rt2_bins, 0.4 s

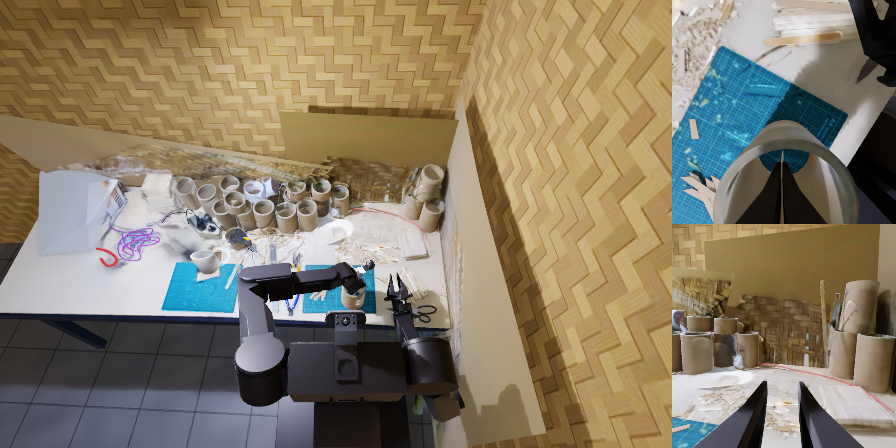R 428 -208 143, 94 13 30, 13 -99 1, 24. L 403 -63 128, 17 -33 -93, -89 -47 0, 1. Camera -193 19 1435, 56 0 -83, -1 -100 -1

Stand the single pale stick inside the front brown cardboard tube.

0 128 128 128 128 128 128 197 128 128 122 128 128 128 255
